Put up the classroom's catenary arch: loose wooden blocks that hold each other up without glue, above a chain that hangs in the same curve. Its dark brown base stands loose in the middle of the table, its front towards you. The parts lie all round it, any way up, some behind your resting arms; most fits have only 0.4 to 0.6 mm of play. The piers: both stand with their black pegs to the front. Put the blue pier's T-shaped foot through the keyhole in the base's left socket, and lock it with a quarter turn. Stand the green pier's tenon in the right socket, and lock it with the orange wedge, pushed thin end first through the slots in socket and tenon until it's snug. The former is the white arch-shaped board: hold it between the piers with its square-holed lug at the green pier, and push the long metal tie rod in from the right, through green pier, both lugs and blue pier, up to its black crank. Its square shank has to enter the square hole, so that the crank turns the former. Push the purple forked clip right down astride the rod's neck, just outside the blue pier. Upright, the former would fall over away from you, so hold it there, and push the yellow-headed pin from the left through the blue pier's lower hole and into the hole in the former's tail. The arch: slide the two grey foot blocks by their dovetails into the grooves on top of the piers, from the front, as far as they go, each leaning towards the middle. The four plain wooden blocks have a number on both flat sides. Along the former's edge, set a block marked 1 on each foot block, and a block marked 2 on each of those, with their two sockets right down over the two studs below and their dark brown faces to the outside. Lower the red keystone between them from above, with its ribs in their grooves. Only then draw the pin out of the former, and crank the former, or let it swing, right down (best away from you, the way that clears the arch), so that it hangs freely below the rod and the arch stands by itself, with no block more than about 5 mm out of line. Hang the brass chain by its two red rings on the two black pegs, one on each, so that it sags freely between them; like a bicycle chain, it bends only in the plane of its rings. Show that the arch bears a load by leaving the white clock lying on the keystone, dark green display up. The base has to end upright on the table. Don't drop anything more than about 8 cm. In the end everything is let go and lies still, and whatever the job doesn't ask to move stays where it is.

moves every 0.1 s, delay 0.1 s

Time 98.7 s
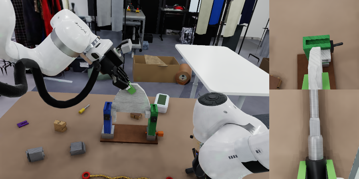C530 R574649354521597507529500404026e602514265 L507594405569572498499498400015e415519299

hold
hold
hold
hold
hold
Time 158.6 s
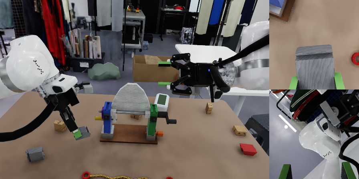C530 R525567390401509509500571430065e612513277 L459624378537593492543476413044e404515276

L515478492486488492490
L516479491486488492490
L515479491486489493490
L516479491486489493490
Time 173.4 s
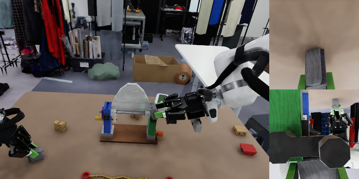C530 R527607394406533501499500400054e603516298 L421644371547586517465500594025e404516266

R502501505500500500490
R501502506500500500491
R501502507
R501502507
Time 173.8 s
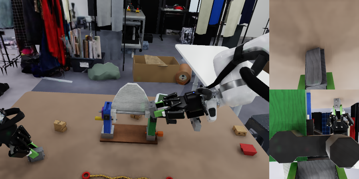C530 R527607396405533501499500400047e603516299 L421644371547587517465500594025e404516266

R502502508
R502502509
R502502510
R502502510
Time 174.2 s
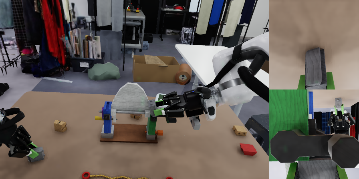C530 R527607398405532501499500400048e602517300 L421644371547587517465500594025e404516266

R502502512
R501502512
R501502509
R501502507
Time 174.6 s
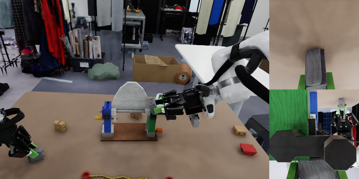C530 R527607401405533501499500400048e601518303 L421644371547587517465500594025e404516266

R502502508
R502502508
R501502509
R501502508
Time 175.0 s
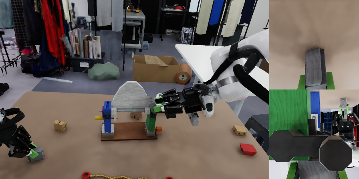C530 R527607403405532501499500400048e601518304 L421644371547587517465500594025e404516266

R502502508
R502502507
R502502505
R502502504
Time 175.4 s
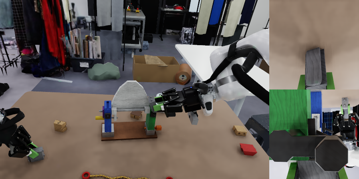C530 R527607405405532501499500400048e600519306 L421644371547587517465500594025e404516266

R501502503
R501502503
R501502503
R501502502
R501502501
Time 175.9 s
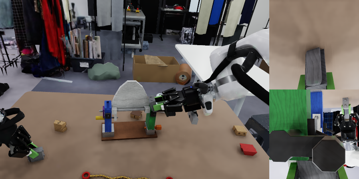C530 R528607405405533501499500400048e600519306 L421644371547587517465500594025e404516266

R501502500
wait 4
R501500500500495500500
R502500499500491500500
R502498498499488501500
R502497497499488501500
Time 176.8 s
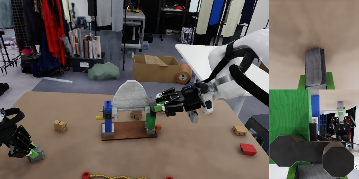C530 R528609406406534494506501400048e600520310 L421644371547587517465500594025e404516266

R500496496499493501500
R500496498
R499496497
R498495499
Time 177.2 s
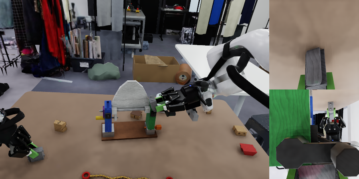C530 R529609406407533487514500401048e599523314 L421644371547587517465500594025e404516266

R498496502
R497496504
R497497505
R497496503
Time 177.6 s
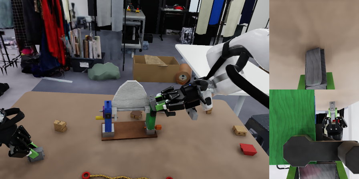C530 R529609408407534487514500401048e599523315 L421644371547587517465500594025e404516266

R498496501
R498496499
R498496498
R498496498
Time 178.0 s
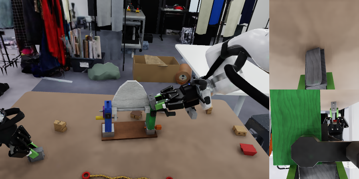C530 R529609409407534487514500401048e598524316 L421644371547587517465500594025e404516266

R498496498
R499497498
R500498499
hold
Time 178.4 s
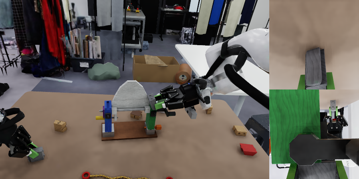C530 R528608408406533487514500401048e598524316 L421644371547587517465500594025e404516266

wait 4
R500500500500499500500
R500500501
R500500502
R500501503
R499500505
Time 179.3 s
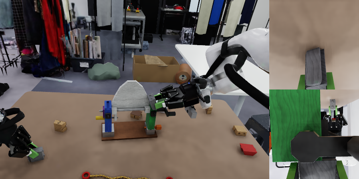C530 R528607409406532486515500401048e598524316 L421644371547587517465500594025e404516266

R499500509
R498501510
R498501509
R498500505
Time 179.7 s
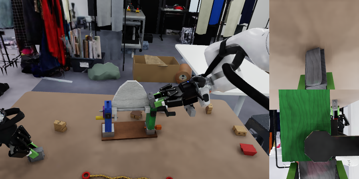C530 R528608412407533486515500401048e598525318 L421644371547587517465500594025e404516266

R499499506
R499500506
R499500506
R499500505
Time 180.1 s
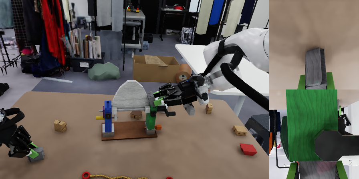C530 R528608414407533486515500401048e597526320 L421644371547587517465500594025e404516266

R499500503
hold
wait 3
R500500501501500500509
R500500501501500500509
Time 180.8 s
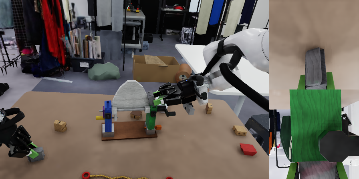C530 R527608414407533486515500401049e597527321 L421644371547587517465500594025e404516266

R500500501500500500507
hold
hold
hold
